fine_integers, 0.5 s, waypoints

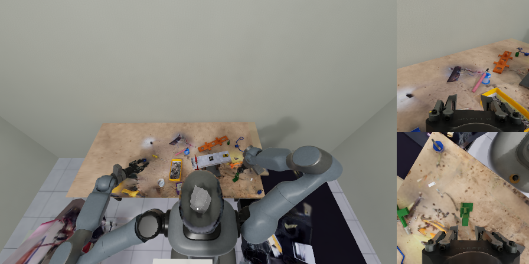R 377 -268 169, 15 8 -99, -55 83 -1, 30. L 428 401 224, 73 -49 -48, -57 -82 -1, 45. Camera -122 -9 1254, 62 3 -78, 1 -100 -3
37732,-26789,16947,-8606,28493,585,2981,42824,40125,22363,23614,-7390,14058,4496

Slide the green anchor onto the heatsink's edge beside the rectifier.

38605,-26285,11219,-8453,28518,621,3131,42812,40137,22403,23594,-7384,14056,4650
